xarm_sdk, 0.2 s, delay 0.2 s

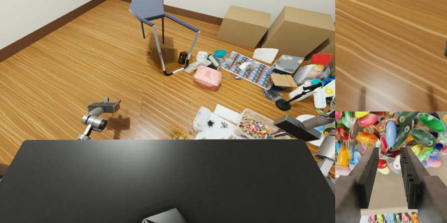R 339 -688 122, 1 -1 -100, -64 -77 0, 17. L 601 392 116, 76 0 -65, 0 -100 -1, 92. Base. Camera 144 -1 833, 46 -1 -89, 0 -100 1
right.set_servo_cartesian([339.5, -688.4, 122.4, 180.0, -0.7, -40.1])
right.set_gripper_position(159)
left.set_servo_cartesian([600.9, 392.3, 115.6, -178.9, -49.6, -1.1])
left.set_gripper_position(850)
base.move(0.0, 0.0, 0.0)

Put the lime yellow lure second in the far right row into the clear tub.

right.set_servo_cartesian([264.1, -631.1, 123.3, 179.7, -0.1, -40.4])
right.set_gripper_position(160)
left.set_servo_cartesian([600.9, 392.4, 115.7, -178.9, -49.6, -1.1])
base.move(0.0, 0.0, -0.1)
